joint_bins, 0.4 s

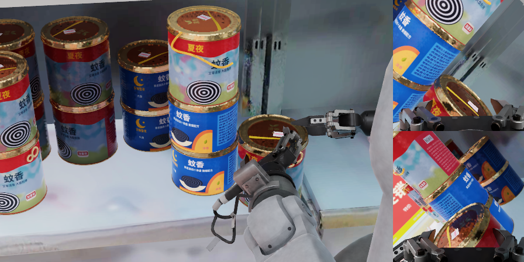R joints -103 66 42 114 58 -11 -28, 371 -218 152, 87 47 -16, 26 -70 -66, 86. L joints 64 -65 12 -106 -55 9 4, 390 -136 152, 58 -80 -16, -54 -52 66, 87. Camera -104 727 819, 51 -67 -55, -80 -60 0

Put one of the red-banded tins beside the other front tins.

126 128 130 135 130 126 128 224 127 129 128 120 126 133 125 224
